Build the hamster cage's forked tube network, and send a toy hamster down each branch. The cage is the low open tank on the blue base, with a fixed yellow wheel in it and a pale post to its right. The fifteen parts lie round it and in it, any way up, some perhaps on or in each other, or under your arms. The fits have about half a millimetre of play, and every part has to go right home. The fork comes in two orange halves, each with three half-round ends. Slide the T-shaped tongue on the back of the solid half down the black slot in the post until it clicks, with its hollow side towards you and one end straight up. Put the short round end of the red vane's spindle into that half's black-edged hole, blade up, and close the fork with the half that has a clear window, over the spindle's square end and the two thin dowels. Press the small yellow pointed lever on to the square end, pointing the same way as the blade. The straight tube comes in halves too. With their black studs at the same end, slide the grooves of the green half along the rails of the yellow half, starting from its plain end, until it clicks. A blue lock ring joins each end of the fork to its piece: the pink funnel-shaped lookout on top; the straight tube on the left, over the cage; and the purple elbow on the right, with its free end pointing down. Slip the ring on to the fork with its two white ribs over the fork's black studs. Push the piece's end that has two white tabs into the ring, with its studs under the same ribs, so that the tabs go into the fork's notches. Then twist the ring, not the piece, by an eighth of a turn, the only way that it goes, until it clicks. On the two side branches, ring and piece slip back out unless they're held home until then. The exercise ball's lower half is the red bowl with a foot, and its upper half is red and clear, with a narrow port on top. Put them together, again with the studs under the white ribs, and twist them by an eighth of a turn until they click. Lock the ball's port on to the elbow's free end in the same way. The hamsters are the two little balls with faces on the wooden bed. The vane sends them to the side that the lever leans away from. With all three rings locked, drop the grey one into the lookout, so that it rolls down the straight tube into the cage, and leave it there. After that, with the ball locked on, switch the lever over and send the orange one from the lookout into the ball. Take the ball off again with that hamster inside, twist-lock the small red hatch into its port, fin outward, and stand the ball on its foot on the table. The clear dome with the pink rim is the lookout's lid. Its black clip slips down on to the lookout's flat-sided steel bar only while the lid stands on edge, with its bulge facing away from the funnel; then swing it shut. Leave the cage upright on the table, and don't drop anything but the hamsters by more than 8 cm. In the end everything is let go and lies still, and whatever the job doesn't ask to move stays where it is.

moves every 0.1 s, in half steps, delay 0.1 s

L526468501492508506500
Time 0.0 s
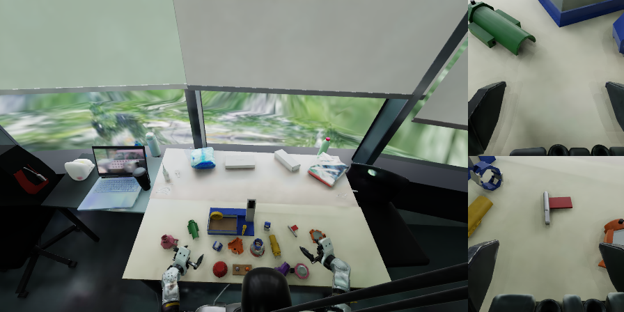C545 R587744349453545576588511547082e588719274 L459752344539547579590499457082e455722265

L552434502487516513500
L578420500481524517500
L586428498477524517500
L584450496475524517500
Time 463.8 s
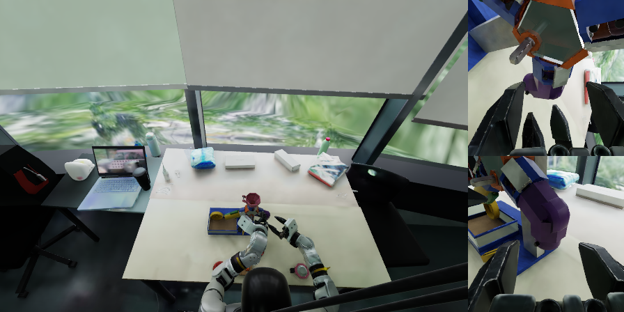C545 R545727368429513569569497572048e584714292 L532714368516550585544419539049e492718308

hold
R493488486503494488496 L479494479514496505500
R485476473509486476500 L458490458528492509500
R481478473509484476500 L464484460528494507500
R477486473507482474500 L466476460532498508500
R477486475508482468500 L458478458537498514500
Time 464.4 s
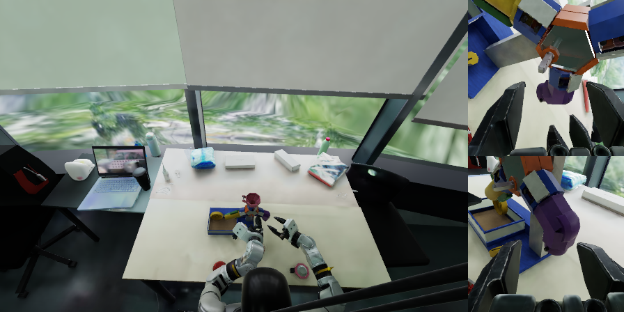C545 R544723365426518565564488576045e588711291 L526714363510539591547417531049e486722304

R475482473510478463500 L446480455541498520500e445534449
R475486475510478463500 L448476454541502522500e443528443
R477492477510476463500 L446476459539504530500
R477494479512476461500 L446478463538506534500
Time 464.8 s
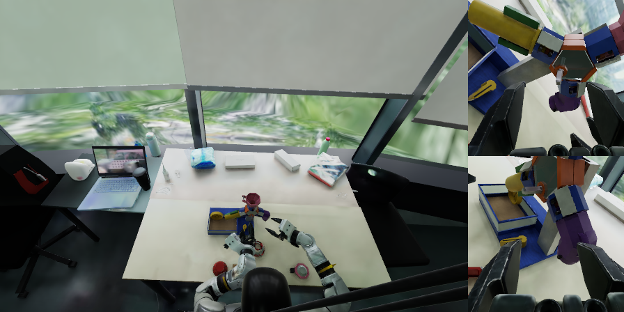C545 R540720361423530557550471582045e590706292 L515713356505520598558420514049e476727296

R477496481512476459500 L450482464532510535500
R479498481512478459500 L452486466528512535500
R481502483512478459500 L455486470522516535500
R483504485510478459500 L453488472518518535500
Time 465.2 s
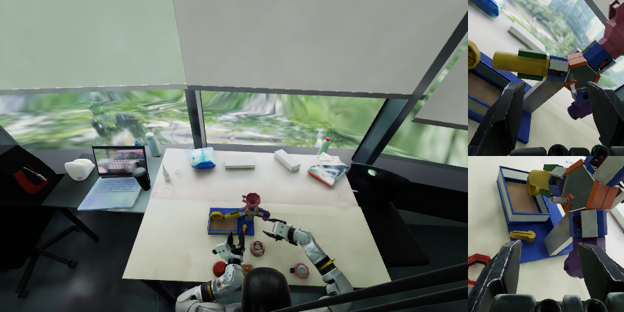C545 R536718357424543548529456585045e591701295 L505712350507503600576436497049e461723288

R483504489512478459500 L453490476514520535500
R486506491512480459500 L453494480510520534500
R486510493512480459500 L453494484504520534500
R484510493512478459500 L453494488500520532500
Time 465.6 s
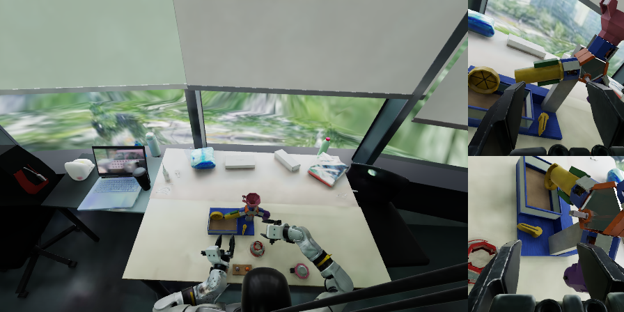C545 R533717355429557541505446584045e589697298 L495712346519500598589458482049e447709280

R482512497512478459500 L453496490496522532500
R482514497512478459500 L452498494493522530500
R484516501512478461500 L450500498489522531500
R486516501512480461500 L446502503487520531500
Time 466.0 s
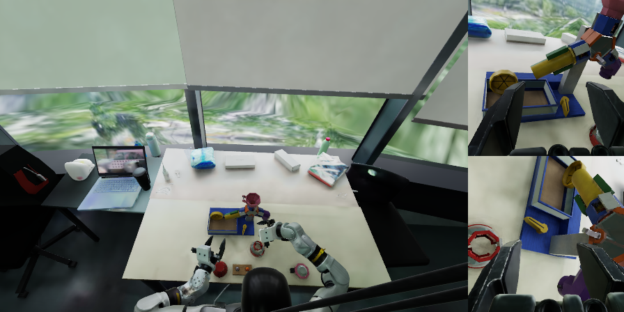C545 R529719353438569536480441578045e586693303 L487712343534510594593480469049e441688277

R486518505512480459500 L442504507485518531500
R486518507514480459500 L438504509481516529500
R486520511514480459500 L435510513477514529500
R486522511514478459500 L429514517473512527500
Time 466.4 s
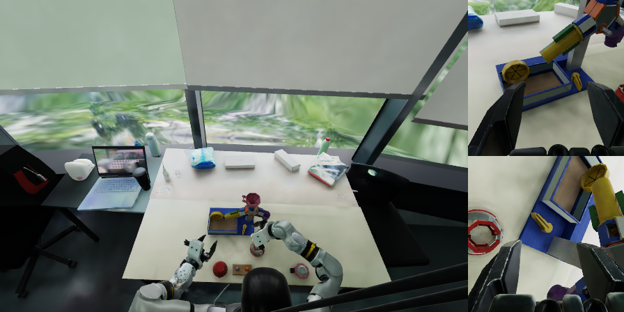C545 R526721353450580533456443570045e582691308 L479713343544527585589494455049e445668279

R487522513514480461500 L429518523471512527500
R489524515514480461500 L429518527469512527500
R489524517514480461500 L449510522481506519500
R489524519514480461500 L469500516492500510500
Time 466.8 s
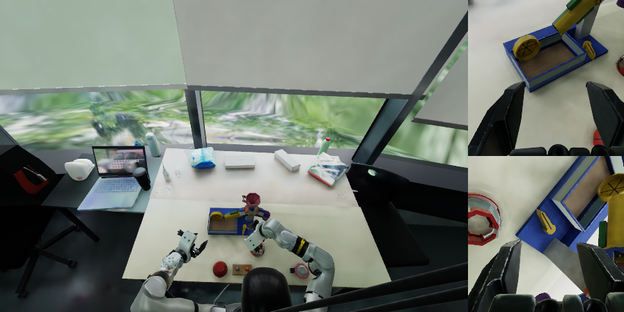C545 R522725354463587533435451558045e575689312 L470717345548548574584499446049e449662280

R489528523514480459500 L484494511e489508486
R489530523514480459500 L486494511e487512483
R491530524516480459500 L484502505498494504500
R493530526516482461500 L478508501496492506500
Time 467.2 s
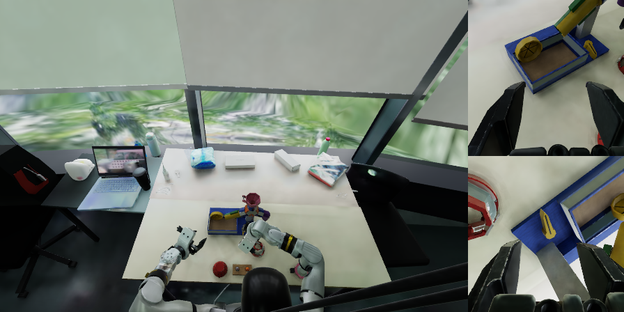C545 R518730356478591535418464544045e567687315 L469716346549549573583499445049e448664279

R493530528514484465500 L482500505500494504500
R497526528513486471500 L488494507
R501518526511490477500 L488494509e491510488
R503512524509494482500 L488494509e491512486
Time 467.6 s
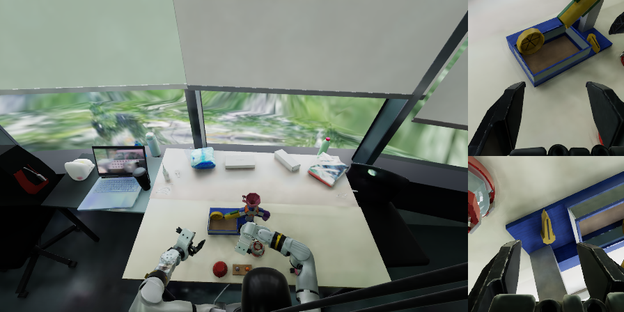C545 R516736359491592538408477532045e559688317 L469717346547550572584499446049e447664278

R501510522509494486500 L486502503498496504500
R501510520507494488500 L480510499494494506500
R501508518507494488500 L484500505500496504500
R501508518507496488500 L486496507
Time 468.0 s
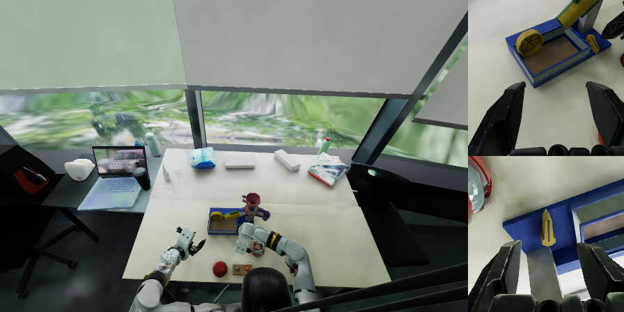C545 R516739361496592540406483528045e554688317 L469717345548551572584499445049e446665277

R501506520509496488500 L486494509
R501502516508496490500 L486492509502496502500
R505498514506498494500 L486492509502496502500
R504494510506498496500 L486492509502496502500e496504492
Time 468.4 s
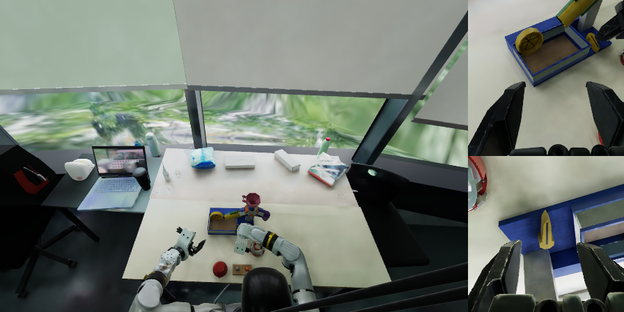C545 R515740362499591541404487526045e551689317 L469718345548551571584499445049e446666277

R502494510506500496500 L486492509504494504500e496504492
R502494510506500496500 L484498505500494504500
R504494510506500496500 L482506501498494504500
R504494510506500496500 L486496505
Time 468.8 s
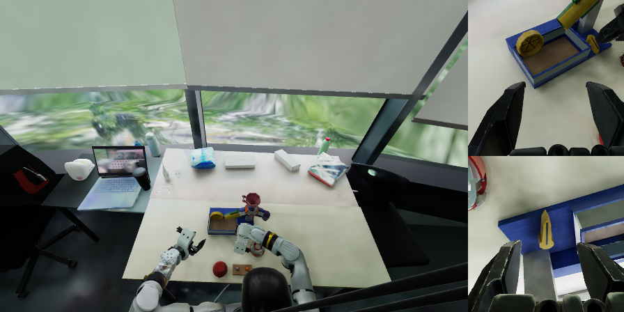C545 R515741362499591541404487525045e551689317 L469717346548551572584499445049e446666276

R502494510506500496500 L488494507
R504494510506500496500 L488492509
R502494508506500496500 L488492509
R504494508 L488492509
R504494510 L488492509
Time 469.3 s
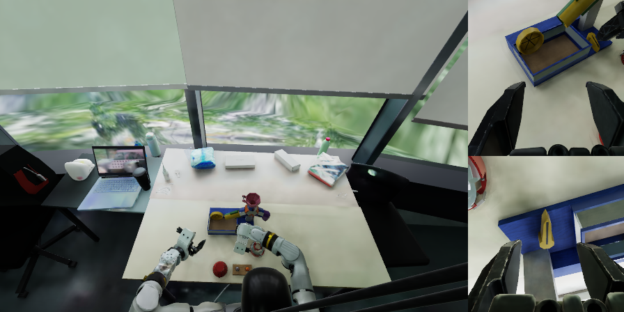C545 R515741362499591542404487526045e551689317 L469718345547551572584499445049e446666276

R504494510 L488492509
R506494510 L490492506
R504494508 L494496504
R504494508 L496496502
